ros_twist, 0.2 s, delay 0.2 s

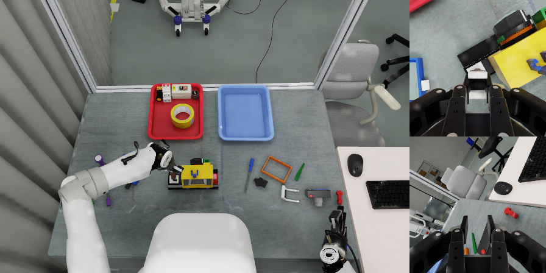R 317 -519 163, 86 -44 -26, -46 -45 -77, 32. L 484 105 171, 23 -13 -97, -47 -88 0, 22. Camera -14 -23 1292, 49 0 -87, 1 -100 0

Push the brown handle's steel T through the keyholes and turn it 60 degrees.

right_twist: {linear: {x: 0.000, y: 0.000, z: 0.000}, angular: {x: 0.00, y: 0.00, z: 0.00}}
right_gripper: {position: 0.032}
left_twist: {linear: {x: 0.001, y: -0.001, z: -0.017}, angular: {x: 0.00, y: 0.00, z: 0.00}}
left_gripper: {position: 0.000}
